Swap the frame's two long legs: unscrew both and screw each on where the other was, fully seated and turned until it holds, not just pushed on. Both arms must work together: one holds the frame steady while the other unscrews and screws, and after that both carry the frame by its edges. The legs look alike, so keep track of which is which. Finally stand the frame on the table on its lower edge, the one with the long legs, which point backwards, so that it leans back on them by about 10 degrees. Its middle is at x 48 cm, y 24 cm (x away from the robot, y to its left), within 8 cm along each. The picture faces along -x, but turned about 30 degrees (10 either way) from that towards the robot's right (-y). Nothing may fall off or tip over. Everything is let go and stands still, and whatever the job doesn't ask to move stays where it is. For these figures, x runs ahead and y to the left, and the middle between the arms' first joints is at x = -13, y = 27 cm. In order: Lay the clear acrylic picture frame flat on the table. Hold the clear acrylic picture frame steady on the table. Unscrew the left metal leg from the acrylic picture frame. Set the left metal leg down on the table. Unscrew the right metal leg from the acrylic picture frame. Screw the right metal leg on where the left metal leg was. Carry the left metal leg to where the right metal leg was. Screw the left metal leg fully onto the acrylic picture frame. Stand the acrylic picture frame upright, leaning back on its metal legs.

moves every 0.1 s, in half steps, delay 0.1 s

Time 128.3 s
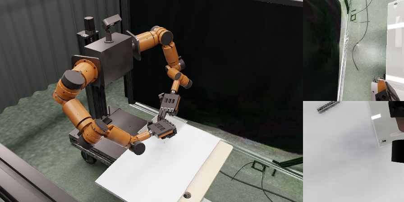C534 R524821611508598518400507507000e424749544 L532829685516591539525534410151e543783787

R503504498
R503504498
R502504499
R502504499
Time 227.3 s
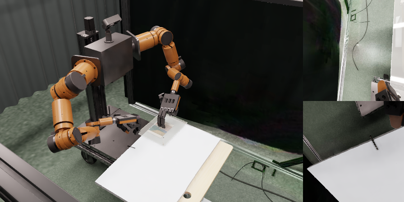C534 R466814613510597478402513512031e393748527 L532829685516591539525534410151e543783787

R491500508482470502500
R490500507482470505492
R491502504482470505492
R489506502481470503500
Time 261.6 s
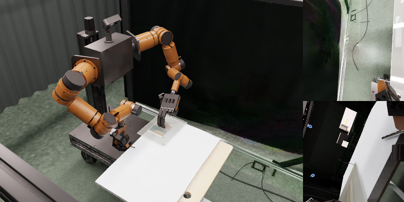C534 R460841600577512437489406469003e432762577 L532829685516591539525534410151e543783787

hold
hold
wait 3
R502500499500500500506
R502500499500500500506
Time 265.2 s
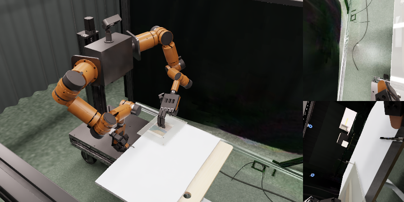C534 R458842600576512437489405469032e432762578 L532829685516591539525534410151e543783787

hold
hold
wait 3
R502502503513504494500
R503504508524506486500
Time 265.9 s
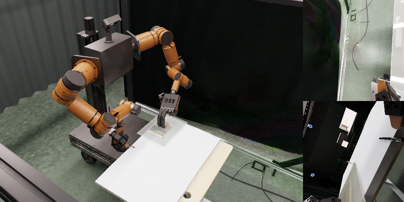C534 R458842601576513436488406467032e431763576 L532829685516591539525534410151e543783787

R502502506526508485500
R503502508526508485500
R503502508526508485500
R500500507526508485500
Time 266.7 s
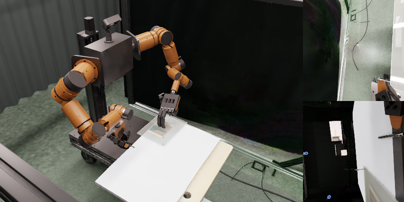C534 R459842606573521435462433437032e417763553 L532829685516591539525534410151e543783787

R501498504526508485500
R499496503524508486500
R499498498514504493500
R500498500514506493500
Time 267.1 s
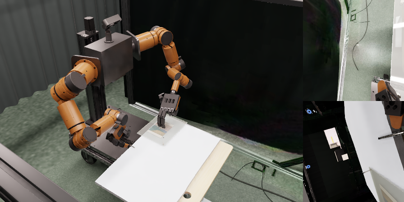C534 R460841607572525435453449428032e406763544 L532829685516591539525534410151e543783787

R505496504523508487500
R503496501526508485500
R501496497526510485500
R502496496526508485500
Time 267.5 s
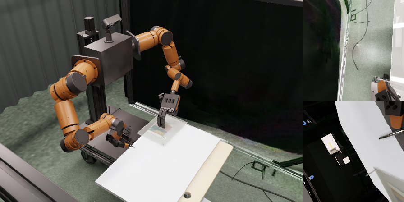C534 R461840608571530436444468423032e396761538 L532829685516591539525534410151e543783787

R504496495524508486500
R503498493524508486500e458484478
R504496495526508485500e473478477
R497502492513506494500
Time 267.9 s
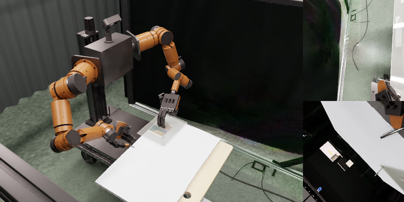C534 R463838608571534439437492423032e387758533 L532829685516591539525534410151e543783787

R497504495
hold
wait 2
R503500501500500500489
R504500502500500500489
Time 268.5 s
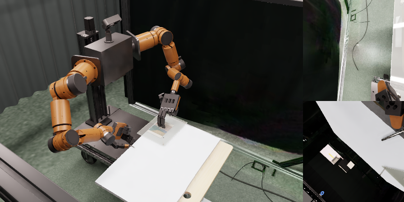C534 R463839608571534439436495423027e385756531 L532829685516591539525534410151e543783787

hold
hold
R504500499
R504500499
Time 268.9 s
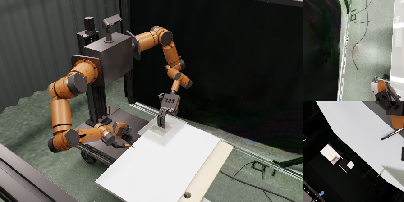C534 R463839608571534439436495423021e386756531 L532829685516591539525534410151e543783787

R504500499
R506500501
hold
hold
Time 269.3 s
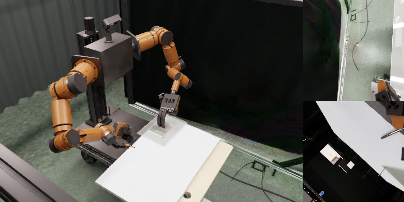C534 R464838608571534439436495423021e387756531 L532829685516591539525534410151e543783787

R501500502
hold
R502500503
hold
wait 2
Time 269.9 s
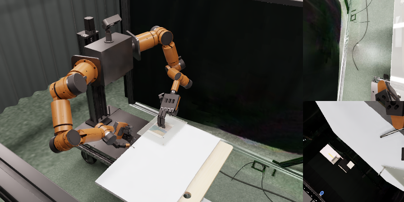C534 R464839608571534439436495423021e387757532 L532829685516591539525534410151e543783787

hold
R502502499
R502504499
R502504499
hold
R501500497
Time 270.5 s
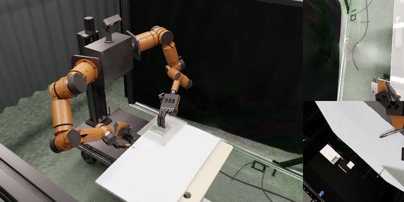C534 R465839608571534439436495423021e388757532 L532829685516591539525534410151e543783787

R502500496500500500491
R503500498500500500491
hold
hold
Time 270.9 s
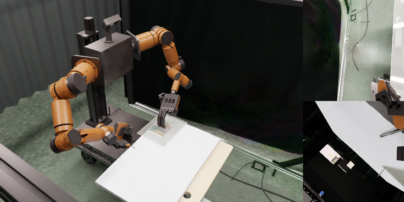C534 R465839608571534439436495423011e389756531 L532829685516591539525534410151e543783787

hold
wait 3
R502500499
hold
R501500497
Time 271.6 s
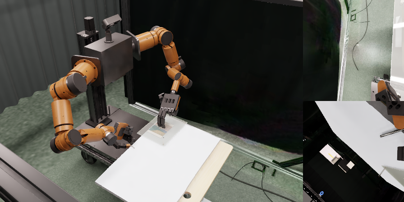C534 R465839608571534439436495423012e389756531 L532829685516591539525534410151e543783787

hold
hold
hold
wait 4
R502500499500500500490
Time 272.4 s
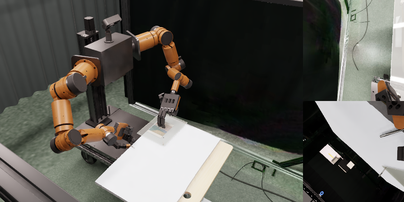C534 R465839607571534439436495423012e389755531 L532829685516591539525534410151e543783787

R503500498500500500490
hold
R503500498
R502500499
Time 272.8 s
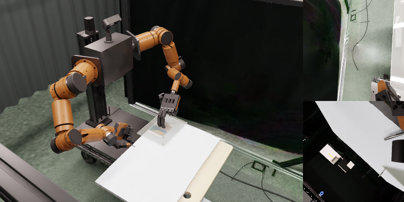C534 R466839607571534439436495423000e390755531 L532829685516591539525534410151e543783787

hold
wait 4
R500496500
R500492500
R500490500
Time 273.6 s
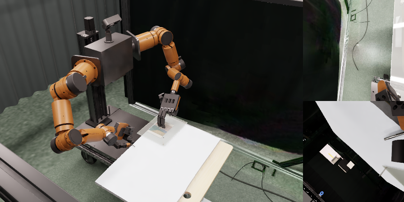C534 R466838607571534439436495423000e390755531 L532829685516591539525534410151e543783787

R500490500
R501494497
hold
hold
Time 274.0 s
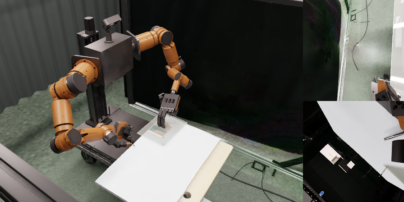C534 R466837607571534439436495423000e389754530 L532829685516591539525534410151e543783787

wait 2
R504478499504504502500
R509456496509506503500
R515460494518508505500e534450472
R515474494524512508500
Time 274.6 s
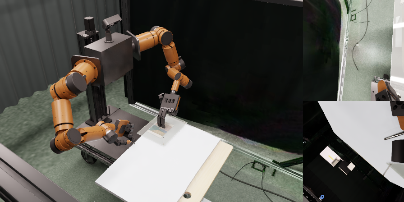C534 R467831607568540439434499425000e391750528 L532829685516591539525534410151e543783787

R517480489524516508500
R520478491523514506500e541452489
R522478497523514506500
R524476500524512503500
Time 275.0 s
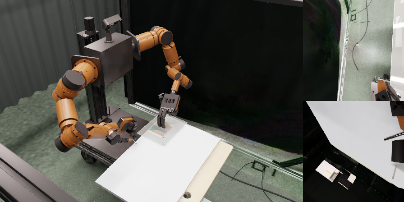C534 R471825606557558441424510436000e403737524 L532829685516591539525534410151e543783787

R521482503526512506500
R524482503524514508500
R522482507523514506500e492504498
R521484510526514506500e486512500
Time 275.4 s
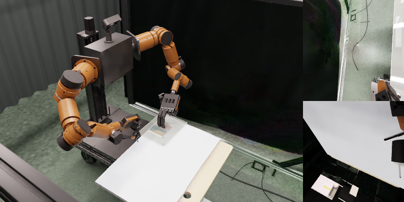C534 R475822607548571448418516446000e406733523 L532829685516591539525534410151e543783787

R521484513526514506500
R519486514523512506500
R511492509514508503500
R510494510512508504500e488518503
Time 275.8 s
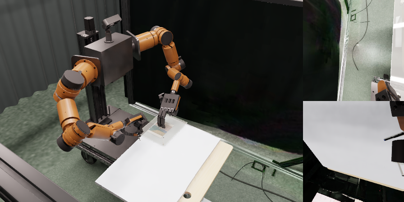C534 R479819610540582458412521458000e405735524 L532829685516591539525534410151e543783787

R512490518522512507500e487524506
R512492514517510503500
R509494513515508504500
R511492519521512505500
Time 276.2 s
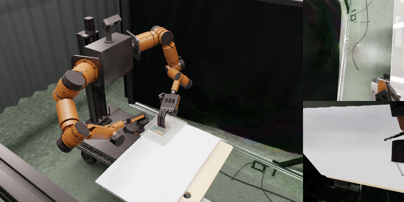C534 R482817613534588466408523467000e403739525 L532829685516591539525534410151e543783787

R508494516515510504500
R505496518516508506500
R508494523521510505500
R504496517515508504500
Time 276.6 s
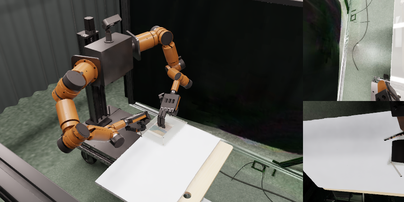C534 R484815617528593477405523478000e403742526 L532829685516591539525534410151e543783787

R502496518516508506500
R504496524521512505500
R503498519517510503500e491526511
R500500522518508505500
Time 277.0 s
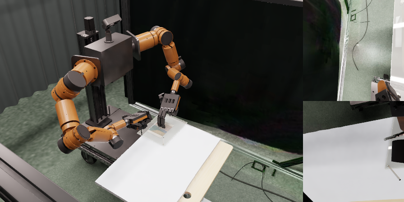C534 R485814621523597488403522488000e402747529 L532829685516591539525534410151e543783787

R501498526521512505500
R501498519515508504500
R499500520516508506500
R500500524521512505500
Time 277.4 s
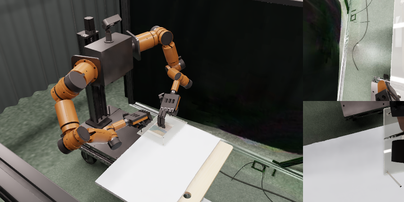C534 R485814626519598500402519498000e401752532 L532829685516591539525534410151e543783787

R496502519516508506500
R497504517515508504500
R496502519518510505500
R493504519516508506500
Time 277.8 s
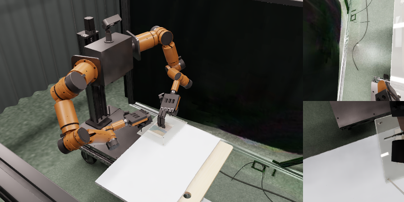C534 R485814630515598512401515508000e400757535 L532829685516591539525534410151e543783787

R496504515515508504500
R496504515515508504500
R496504515515508504500
R496504512512508504500
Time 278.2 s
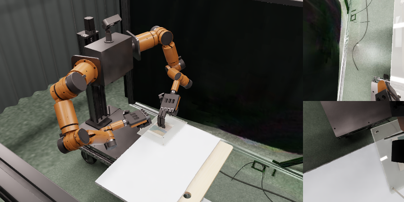C534 R484815634513596523402510516000e398761538 L532829685516591539525534410151e543783787

R496506508507504503500
R494506506
R497506507
R497506507
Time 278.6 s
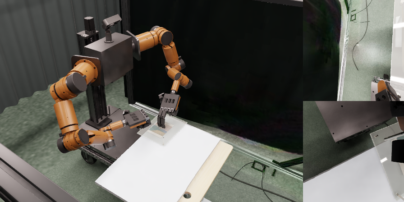C534 R483816636512596527402507519000e397763541 L532829685516591539525534410151e543783787

R496506505503502501500
R498506504
R498504504
R498504504
